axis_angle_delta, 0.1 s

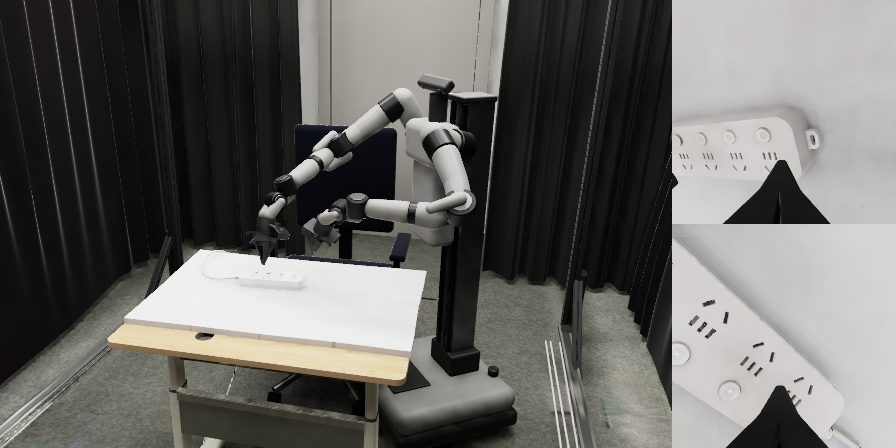R 592 49 80, 19 32 -93, 93 25 28, 0. L 446 100 109, 20 -38 -90, -66 63 -41, 0. Camera 934 1713 816, -31 -89 -34, -94 33 0

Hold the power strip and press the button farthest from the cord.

right position: 0.3 -0.2 -0.3; rotation: 0.60 0.02 -0.80 3.0
left position: 0.8 -0.5 -0.4; rotation: -0.58 -0.21 0.78 2.3
